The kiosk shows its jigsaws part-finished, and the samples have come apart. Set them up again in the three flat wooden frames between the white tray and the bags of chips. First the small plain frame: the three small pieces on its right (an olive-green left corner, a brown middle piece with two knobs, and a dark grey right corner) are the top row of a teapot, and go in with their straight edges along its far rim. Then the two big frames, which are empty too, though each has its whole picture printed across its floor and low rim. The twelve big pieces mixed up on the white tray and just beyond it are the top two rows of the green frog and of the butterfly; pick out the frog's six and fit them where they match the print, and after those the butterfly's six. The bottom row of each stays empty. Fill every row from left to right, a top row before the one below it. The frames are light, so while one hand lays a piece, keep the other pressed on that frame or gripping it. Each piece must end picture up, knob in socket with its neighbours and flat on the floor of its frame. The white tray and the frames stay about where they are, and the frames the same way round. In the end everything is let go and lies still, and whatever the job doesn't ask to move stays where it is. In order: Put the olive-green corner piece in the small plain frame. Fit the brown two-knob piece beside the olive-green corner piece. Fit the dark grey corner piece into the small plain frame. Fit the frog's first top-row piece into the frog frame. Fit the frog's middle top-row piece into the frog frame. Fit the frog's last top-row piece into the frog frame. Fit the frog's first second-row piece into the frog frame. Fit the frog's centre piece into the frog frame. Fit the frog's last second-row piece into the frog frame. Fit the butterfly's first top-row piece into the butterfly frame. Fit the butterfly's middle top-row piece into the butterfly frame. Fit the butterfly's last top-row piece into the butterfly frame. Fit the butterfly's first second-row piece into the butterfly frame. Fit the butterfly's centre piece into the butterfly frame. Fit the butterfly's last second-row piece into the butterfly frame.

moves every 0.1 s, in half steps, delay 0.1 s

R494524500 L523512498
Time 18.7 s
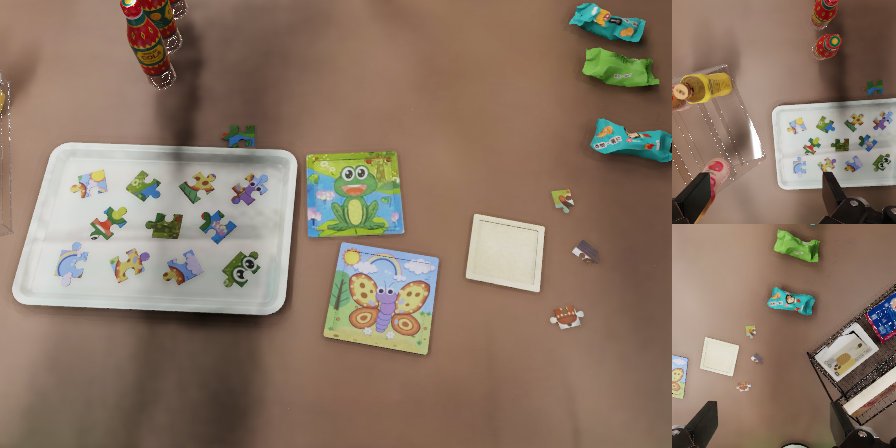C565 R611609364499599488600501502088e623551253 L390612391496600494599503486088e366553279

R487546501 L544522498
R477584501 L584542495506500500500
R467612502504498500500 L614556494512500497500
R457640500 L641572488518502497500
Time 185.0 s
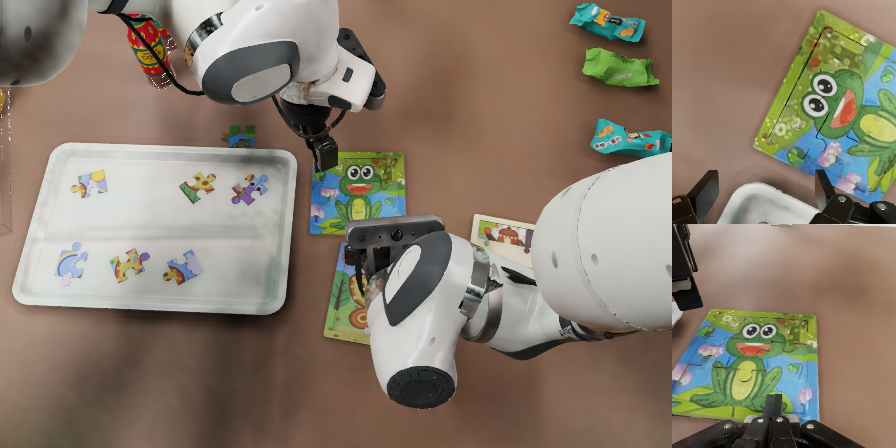C565 R513714347496562578600500505000e573575270 L480705379499600502555502416087e395586314

R501536491493500498500 L366500557496382495500
R501536491493500498500 L387512546496382495500
R501536491493500498500 L407518537496382495500
R501536491493500498500 L442526521496396495500
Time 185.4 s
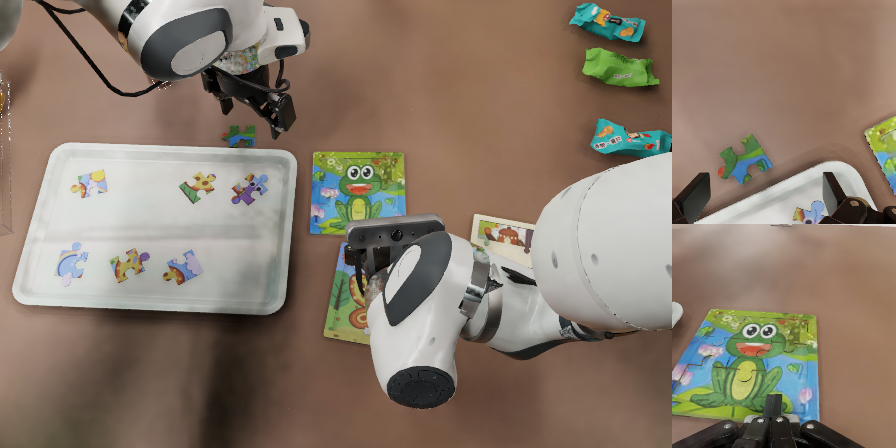C565 R513714347496562578600500505000e573575270 L459707390498600502593502463088e390581313

R501536491493500498500 L469530508498410494500
R501536491493500498500 L495530498498442494500
R501536491493500498500 L512528491498466494500
R501536491493500498500 L520526490496484495500
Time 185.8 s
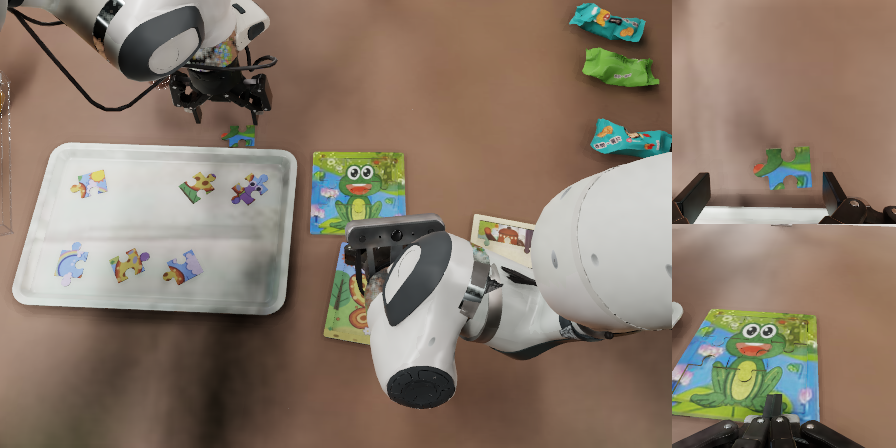C565 R513714347496562578600500505000e573575270 L452710392498600502600502496088e389581313

R501536491493500498500 L522526491496492495500
R501536491493500498500 L521524494496496495500
R502536493493500498500 L520524496496498495500
R501536491493500498500 L521522498496500495500
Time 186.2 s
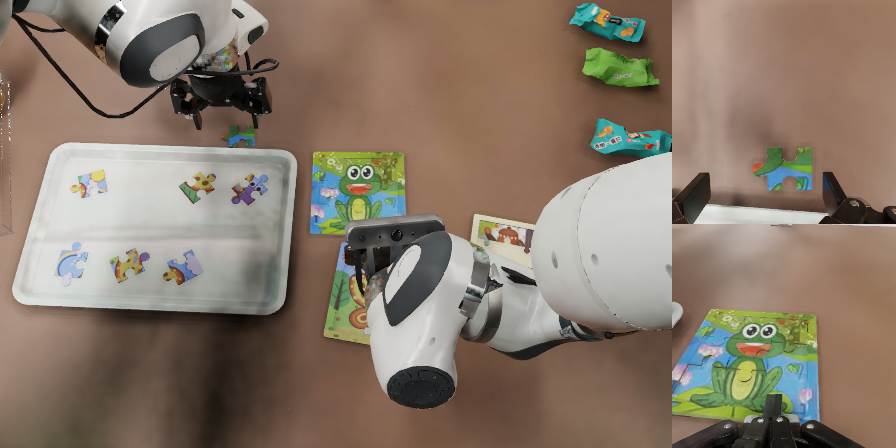C565 R513714347496562578600500505000e573575270 L452712392498600502600502501088e389581313

R501536491493500498500 L521518498
R501536491493500498500 L523516498
R501536491493500498500 L523514498
R501536491493500498500 L523514498
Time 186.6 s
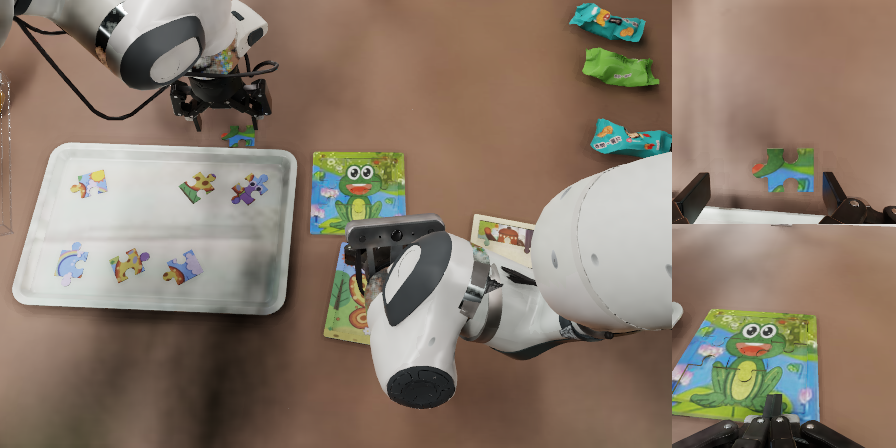C565 R513714347496562578600500505000e573575270 L452713392498600502600502501088e390582314

R501536491493500498500 L523514498
R501536491493500498500 L521512498
R502536493493500498500 L516508502
R501536491493500498500 L511504506
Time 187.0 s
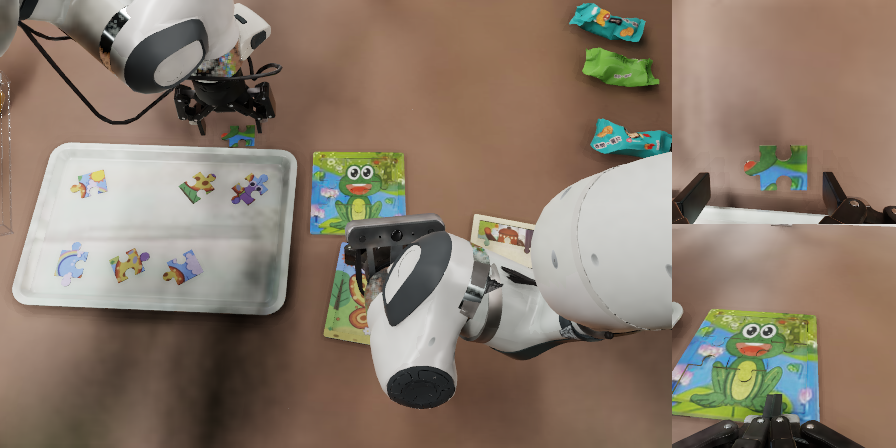C565 R513714347496562578600500505000e573575270 L454714390500600500600500502088e390582314

R501536491493500498500 L505500507
R501536491493500498500 L500498506
R501536491493500498500
R501536491493500498500 L496498500
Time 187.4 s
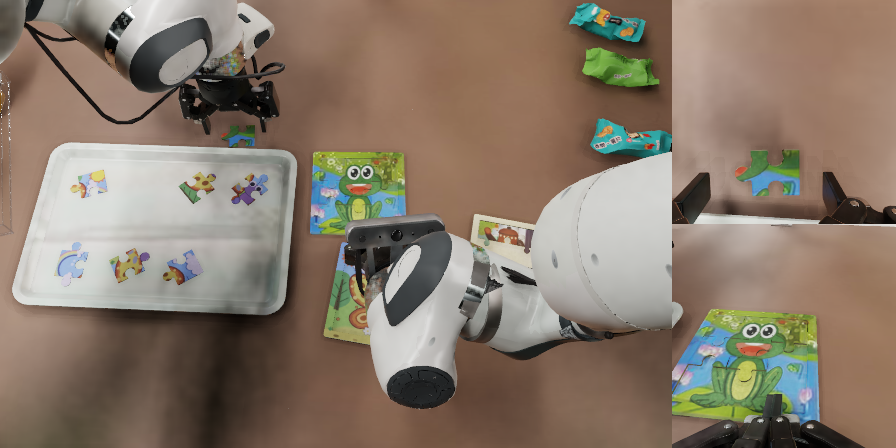C565 R513714347496562578600500505000e573575270 L455715391501600500600499501088e391583315

R501536491493500498500 L497498497
R501536491493500498500 L496498495
R501536491493500498500 L496498495
R501536491493500498500 L496498495
R501536491493500498500 L496498495
R501536491493500498500 L496498495
R502536493493500498500 L497498497
R501536491493500498500 L497498497
R501536491493500498500
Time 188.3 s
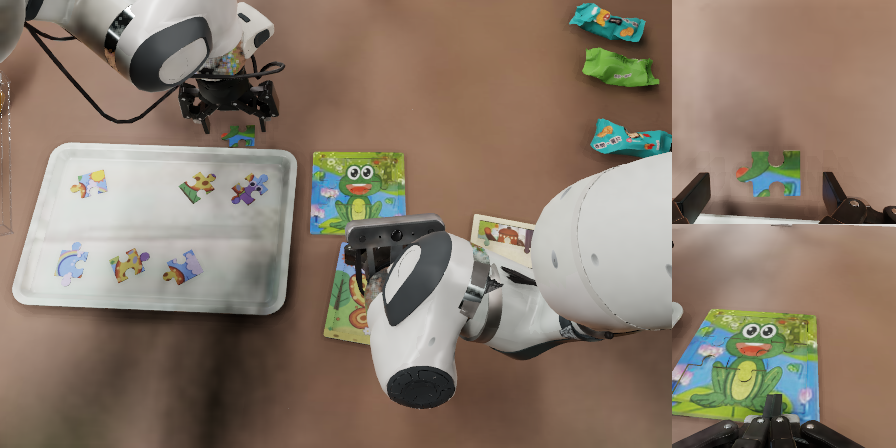C565 R513714347496562578600500505000e573575270 L455715391501600500600499501088e391584315

R501536491493500498500
R501536491493500498500
R501536491493500498500 L500502500500498500500
R501536491493500498500 L503506501
R501536491493500498500 L503512503
R501536491493500498500 L503516503
R501536491493500498500 L503520503
R501536491493500498500 L504522505
R501536491493500498500 L501518504
R501536491493500498500 L501514504
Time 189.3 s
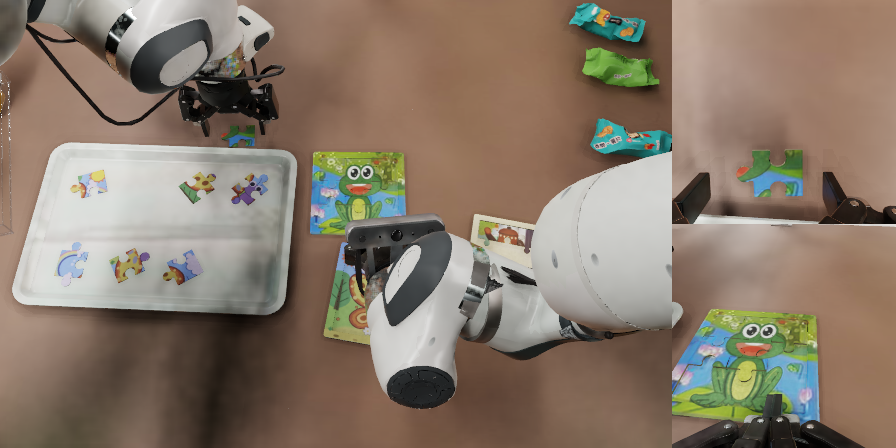C565 R513714347496562578600500505000e573575270 L455716391500600499600500501088e391584315

R501536491493500498500 L503510503
R502536493493500498500 L504510505
R501536491493500498500 L504510505
R501536491493500498500 L504510505
R501536491493500498500 L504510505
R501536491493500498500 L504508505
R501536491493500498500 L504506505
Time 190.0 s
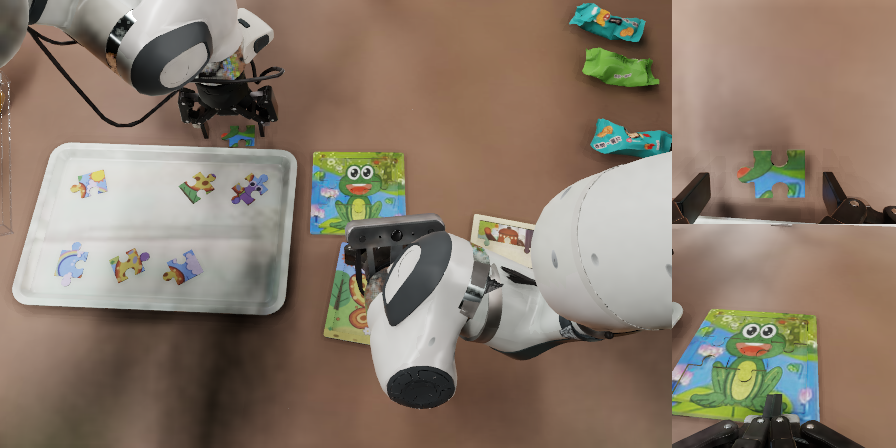C565 R513714347496562578600500505000e573575270 L454717391500600499600500501088e391584315

R501536491493500498500 L505504507
R501536491493500498500 L504502505
R501536491493500498500 L503500503
R501536491493500498500
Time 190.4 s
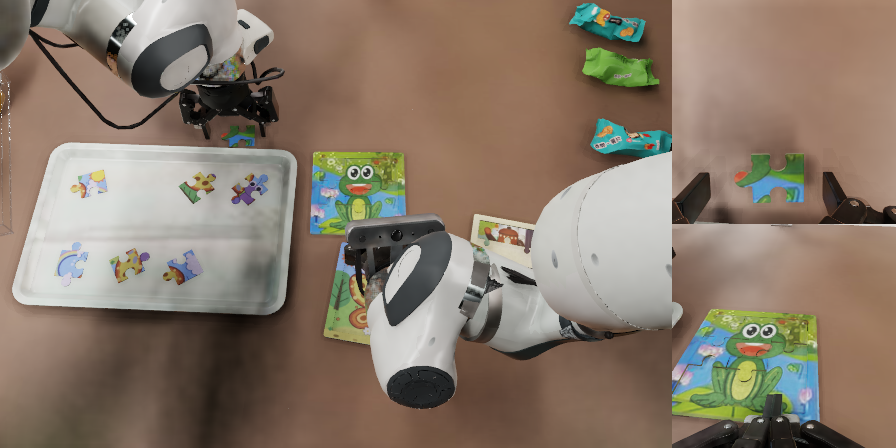C565 R513714347496562578600500505000e573575270 L455718391501600499600499501088e391585316

R501536491493500498500
R501536491493500498500
R501536491493500498500
R501536491493500498500
R501536491493500498500 L499498503501500502460
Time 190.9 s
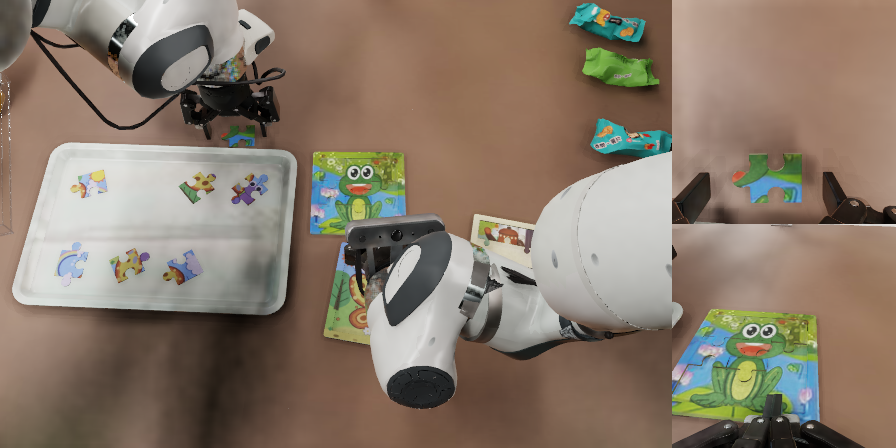C565 R513714347496562578600500505000e573575270 L455718391501600500600499502088e391585316

R501536491493500498500 L498500501501500502460
R501536491493500498500 L498500501500500500460
R501536491493500498500 L497500499500500500460
R501536491493500498500 L498500501500500500460
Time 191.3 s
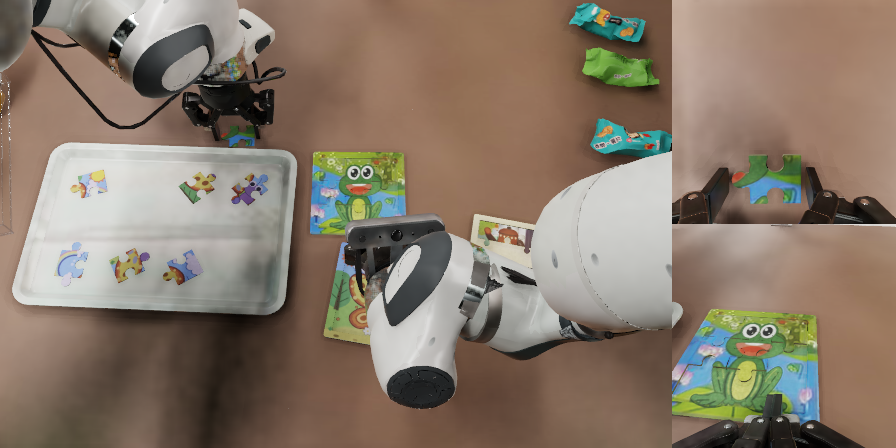C565 R513714347496562578600500505000e573575270 L455717391501600500600499502059e391585316

R501536491493500498500 L497500499500500500460
R502536493493500498500 L497500499500500500460
R501536491493500498500 L497500499500500500460
R501536491493500498500
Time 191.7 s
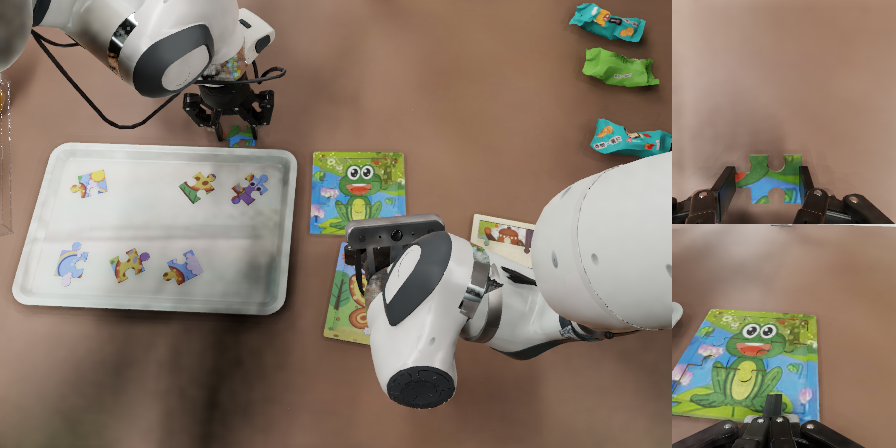C565 R513714347496562578600500505000e573575270 L455717391501600500600499502054e392585315

R501536491493500498500
R501536491493500498500
R501536491493500498500
R501536491493500498500 L508480493
R501536491493500498500 L519460488
R501536491493500498500 L554442468
R501536491493500498500 L584430452
R501536491493500498500 L619432430499504503490
R501536491493500498500 L641440415497504503490
